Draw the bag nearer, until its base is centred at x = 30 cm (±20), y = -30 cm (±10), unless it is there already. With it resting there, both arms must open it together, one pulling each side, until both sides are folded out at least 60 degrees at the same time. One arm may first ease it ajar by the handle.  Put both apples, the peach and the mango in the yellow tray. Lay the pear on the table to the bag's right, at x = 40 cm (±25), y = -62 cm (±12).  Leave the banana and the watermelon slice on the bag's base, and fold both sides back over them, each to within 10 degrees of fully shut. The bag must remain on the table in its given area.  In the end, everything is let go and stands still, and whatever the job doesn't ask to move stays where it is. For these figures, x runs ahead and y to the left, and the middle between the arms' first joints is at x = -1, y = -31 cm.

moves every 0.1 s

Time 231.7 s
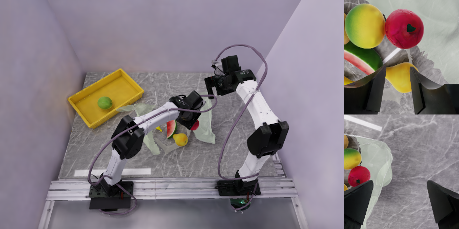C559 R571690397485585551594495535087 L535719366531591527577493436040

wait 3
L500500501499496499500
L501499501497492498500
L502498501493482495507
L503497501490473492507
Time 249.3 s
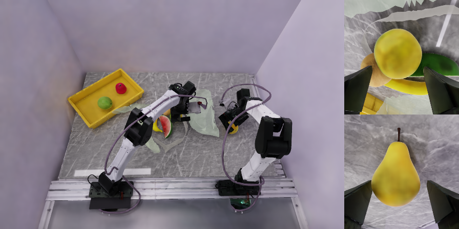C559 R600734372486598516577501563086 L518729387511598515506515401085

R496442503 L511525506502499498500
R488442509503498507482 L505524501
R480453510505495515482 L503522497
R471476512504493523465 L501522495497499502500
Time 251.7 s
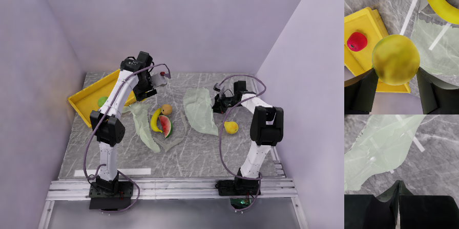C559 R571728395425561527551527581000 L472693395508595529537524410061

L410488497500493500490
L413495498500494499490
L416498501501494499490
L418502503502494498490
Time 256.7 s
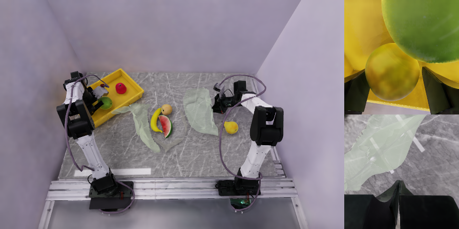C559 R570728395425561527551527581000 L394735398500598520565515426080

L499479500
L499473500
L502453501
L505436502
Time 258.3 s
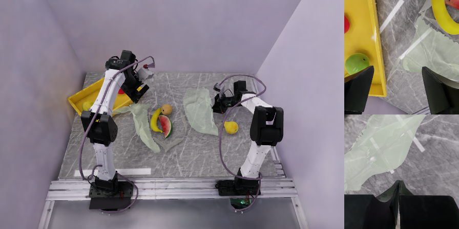C559 R570728395425561527551527581000 L467695394519594527568507427080

L587515502497489487500
L584536503494489487500
L570561506493490489500
L558575510493490489500
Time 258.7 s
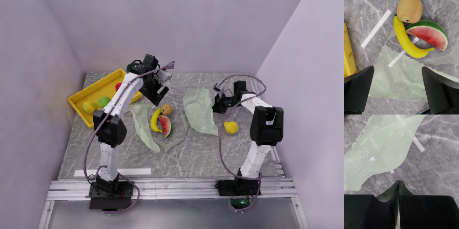C559 R571728395425561527551527581000 L491700390528593524571497429080

L541568514496491491500
L530553519499492492500
L521532521502494494500
L515520518502496495500
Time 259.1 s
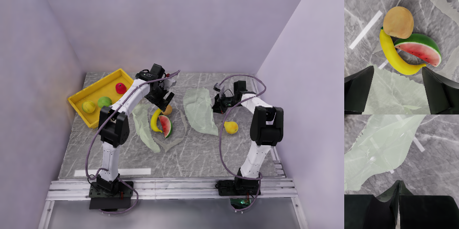C559 R571728395425561527551527581000 L498712391531592522574491433080

L511517513501497497500
L508518510499497499500
L506519508
L506519507
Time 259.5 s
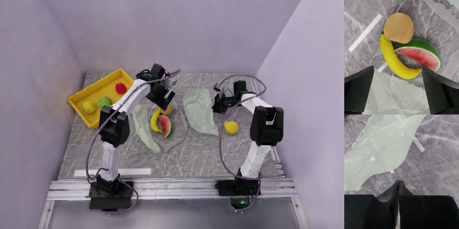C559 R571728395425561527551527581000 L499713393533591524575490434080

L505517507
L503510505
L501502504
L500497502
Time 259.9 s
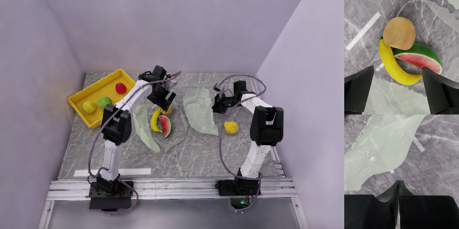C559 R571728395425561527551527581000 L501717394533592523576489435080

L500497501
L499497500
L499497500
L499497500
L499497500
L499498500
L499497500
L499497500
L499498500
L503506502502502500500
L506514505502504501500
L513530510503507501500
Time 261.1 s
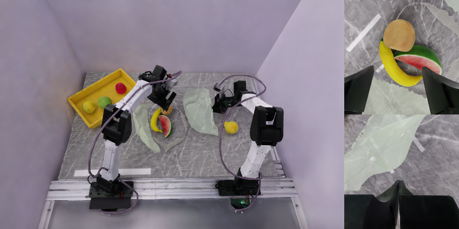C559 R571728395425561527551527581000 L502717395533591524575490435080

L519548513503509503500
L519557513502508503500
L516558512501506503500
L510544509501503502500
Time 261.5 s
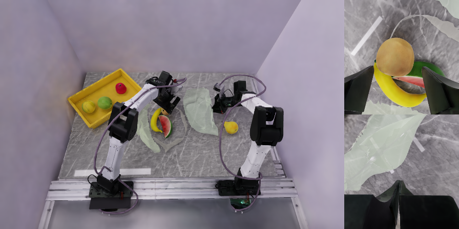C559 R571728395425561527551527581000 L508730398534591523571492430080

L506531510
L502521507
L501517503
L499515501
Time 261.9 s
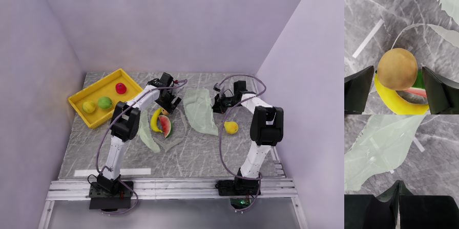C559 R571728395425561527551527581000 L509733400534591525570493429080

L499515499
L498515499
L498515498
L498514497
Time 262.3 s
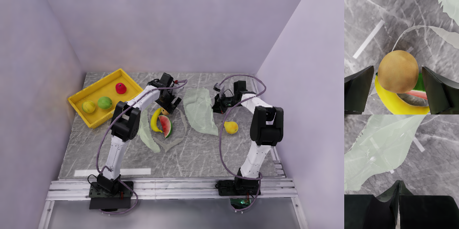C559 R571728395425561527551527581000 L509734400534591525570493429080

L498511497
L499506499
hold
L500498501
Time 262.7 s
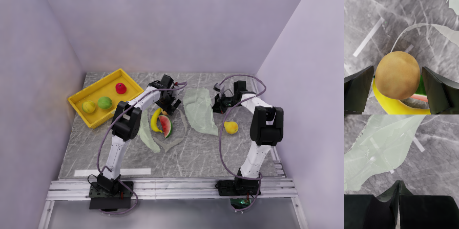C559 R571728395425561527551527581000 L509737400533591524570493429080

hold
hold
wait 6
L500498500500500500460
L500498500500500500460
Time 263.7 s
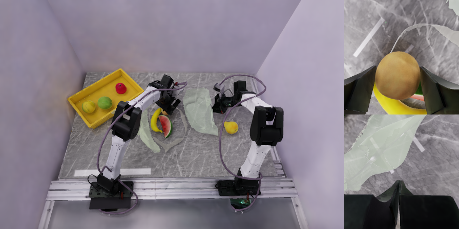C559 R571728395425561527551527581000 L509737400533591524570494429071

L500498500500500500469
L500499499500500500480
L500499499500500500480
L500499499500500500480
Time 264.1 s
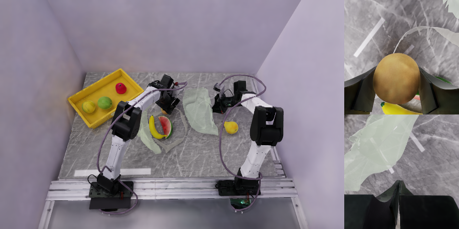C559 R571728395425561527551527581000 L509737400533591524570494429060

hold
hold
L502492502
L503486504
L505476507
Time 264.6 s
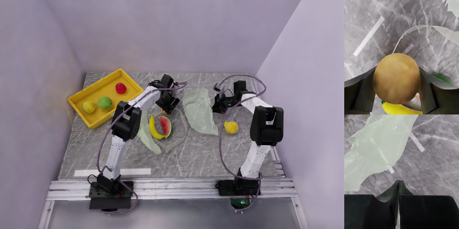C559 R571728395425561527551527581000 L509735400532592524570494429060

L508469510
L504458507
L499452501
L476454501495487501490
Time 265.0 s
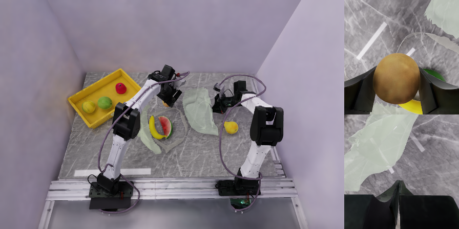C559 R571728395425561527551527581000 L511723404534590527570495428060

L455459503494475502490
L429473507491462503490
L411472514493452503490
L406466521498447501490
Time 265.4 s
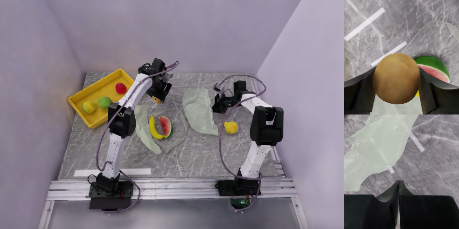C559 R571728395425561527551527581000 L493716406522594528589493454060

L409463521502446500490
L414466520505447499490
L415472520505447499490
L419481519505447500490
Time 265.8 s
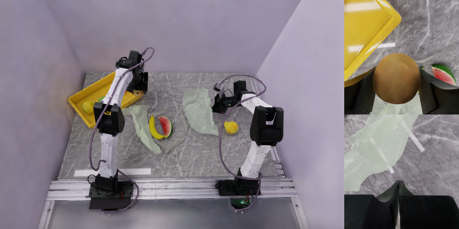C559 R571728395425561527551527581000 L466710412505593535600493502060

L421487518504446500490
L423495519505449501490
L424506521505453501490
L442535516502465501490
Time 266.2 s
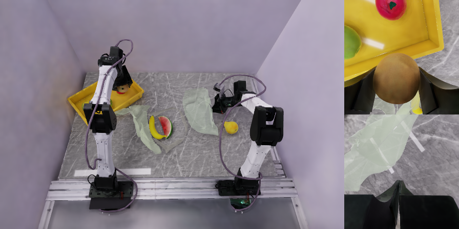C559 R571728395425561527551527581000 L444708417488592537588493547060

L460555513501476501490
L481560510502487501490
L494550512505493501490
L497528519510496501490
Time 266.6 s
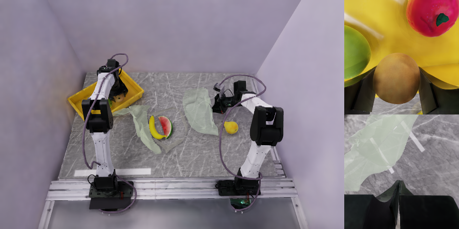C559 R571728395425561527551527581000 L437728414483595527581497559060

L496514522511497502490
L497508520510497502490
L497507516508497502490
L497505511506497502490
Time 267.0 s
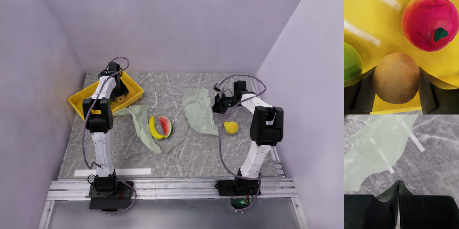C559 R571728395425561527551527581000 L437734417483593532580494559060

L497502508505497502490
L496499508504498502490
L497497507504498502490
L497496506503498502490
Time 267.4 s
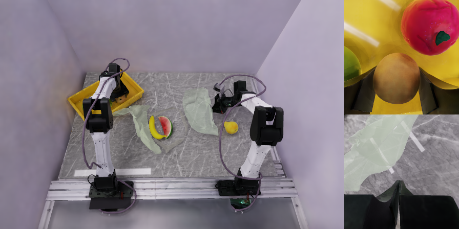C559 R571728395425561527551527581000 L436735418483593534580493559060

L497497506503498502490
L497497505503498501490
L498497504
L499498502
